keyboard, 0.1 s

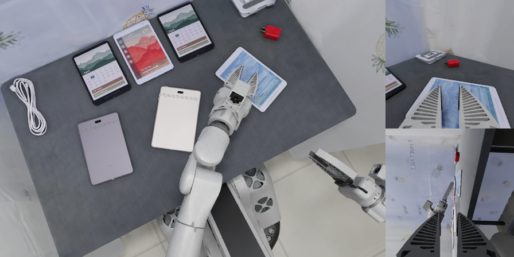R 356 719 68, -77 0 64, 1 100 2, 39. L 169 731 323, 42 42 81, 88 2 -47, 39. Base. Camera 774, 0 98 20, 100 0 0

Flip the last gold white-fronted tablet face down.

R> d1 f1 s1 L> d1 w1
